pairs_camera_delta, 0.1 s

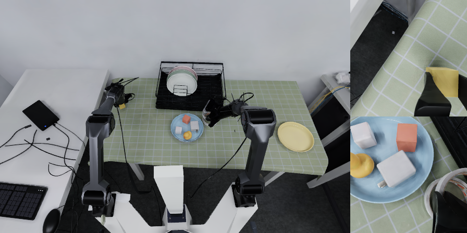R 185 10 1090, -44 25 86, 49 -74 47, 9. L -328 -76 1187, -16 28 95, 86 -43 27, 31. Camera 978, -3 -55 -83

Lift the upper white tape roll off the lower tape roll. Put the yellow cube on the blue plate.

R: position x=-2 y=-9 z=-29 rotation rx=-0.3 ry=-0.2 rz=-0.2 grip=-9 | L: position x=+6 y=-18 z=-27 rotation rx=+1.0 ry=+0.7 rz=+0.2 grip=-31
